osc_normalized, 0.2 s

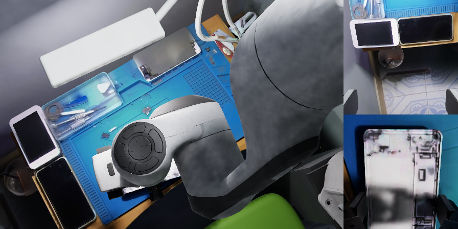R 222 78 30, 1 2 -100, 98 -17 0, 68. L 328 308 313, -1 2 -100, -100 2 1, 85. Camera 142 64 859, 19 -10 -98, -45 -89 0

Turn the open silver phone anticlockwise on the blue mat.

[0.002, -0.002, -0.039, 0.000, -0.003, 0.067, 0.36, 0.000, 0.000, 0.000, 0.000, 0.000, 0.000, -1.00]
